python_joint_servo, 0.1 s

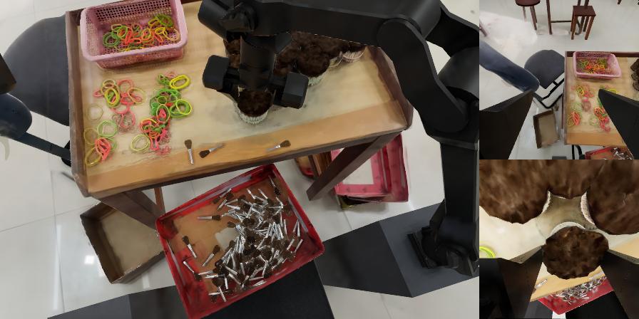R joints 33 128 104 -66 0 64, 358 -72 45, 0 1 -100, -51 -86 -1, 66. L joints 0 71 74 -44 -1 -1, 355 312 290, 76 1 -65, 2 -100 0, 85. Camera 51 42 577, 34 -9 -94, -27 -96 0
right.servo_j([0.580, 2.228, 1.808, -1.146, -0.008, 1.111])
right.gripper.move(0.066)
left.servo_j([-0.003, 1.233, 1.298, -0.770, -0.013, -0.015])
left.gripper.move(0.085)

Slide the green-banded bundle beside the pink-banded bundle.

right.servo_j([0.579, 2.223, 1.802, -1.144, -0.008, 1.110])
right.gripper.move(0.086)
left.gripper.move(0.086)
